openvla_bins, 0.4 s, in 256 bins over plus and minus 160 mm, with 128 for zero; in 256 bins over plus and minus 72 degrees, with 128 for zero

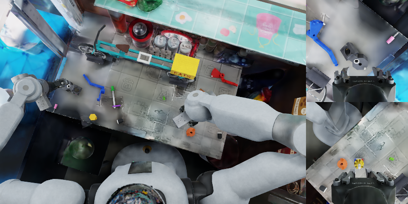R 142 73 1050, -4 19 98, -53 -84 14, 28. L -442 -81 1147, 7 -13 99, -92 37 11, 66. Camera 1182, 0 -18 -98

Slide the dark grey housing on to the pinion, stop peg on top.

127 133 145 128 128 129 59 130 126 148 128 128 128 167
